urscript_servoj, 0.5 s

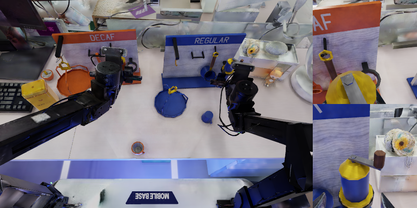R joints 3 97 39 50 13 2, 465 -310 150, 97 -17 -16, -17 -99 0, 54. L joints -33 90 58 13 -27 -7, 437 113 205, 93 -7 -35, -9 -100 -1, 36. Camera 0 -5 716, 48 -2 -88, 1 -100 2
servoj([0.0602, 1.6933, 0.6750, 0.8791, 0.2316, 0.0414]) # right
rq_move(96) # right
servoj([-0.5742, 1.5788, 1.0098, 0.2284, -0.4787, -0.1189]) # left
rq_move(149) # left

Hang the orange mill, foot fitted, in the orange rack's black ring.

rq_move(95) # right
servoj([-0.4915, 1.8285, 1.3421, 0.1854, -0.3404, -0.0630]) # left
rq_move(192) # left
